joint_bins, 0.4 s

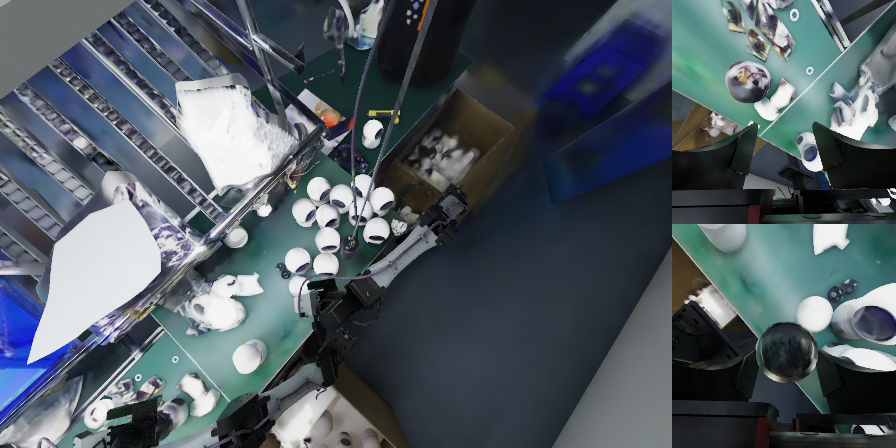R joints 81 134 119 -35 22 24, 142 223 217, 46 52 -72, 75 -66 1, 81. L joints 56 127 134 -76 11 10, 285 718 303, 36 18 -91, 67 -73 12, 86. Camera 133 155 1114, 15 -18 -97, -77 -64 0

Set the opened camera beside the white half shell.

128 126 130 129 129 127 255 128 128 128 128 128 128 255
